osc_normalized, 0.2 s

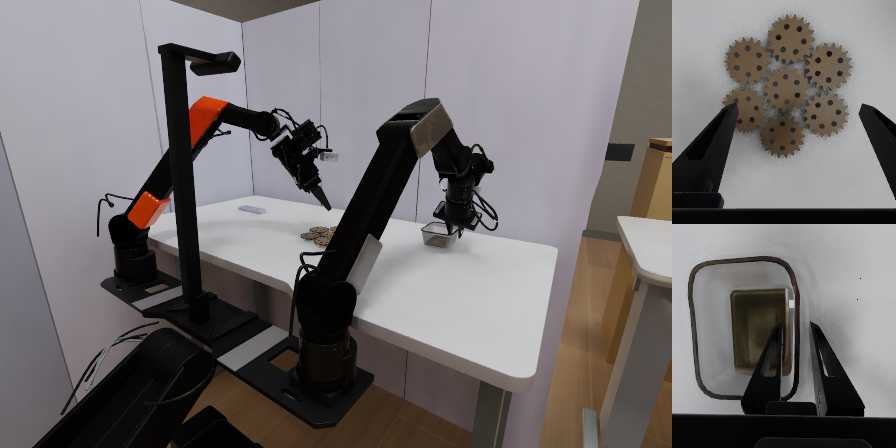R 504 -383 34, 56 14 -82, -2 -98 -19, 21. L 336 -71 108, 43 -37 -82, -65 -76 0, 93. Camera -358 -608 306, 78 56 -28, 58 -81 0

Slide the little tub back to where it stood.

[-0.003, -0.001, 0.054, 0.004, -0.001, -0.001, 0.54, 0.000, 0.000, -0.003, 0.000, 0.000, 0.000, -1.00]
